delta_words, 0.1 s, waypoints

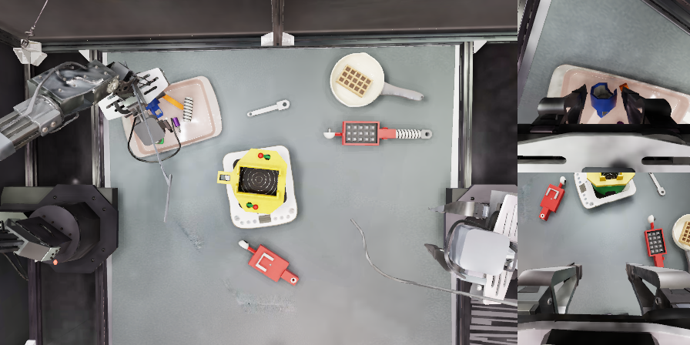R 253 537 -105, -51 86 8, 17 1 99, 53. L -295 746 142, -3 100 1, 87 2 49, 45. Camera 773, -6 100 -3, 100 6 0

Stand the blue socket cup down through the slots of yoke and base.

R right 0 tipaway 0 open 2 L right 0 tipaway 0 close 44
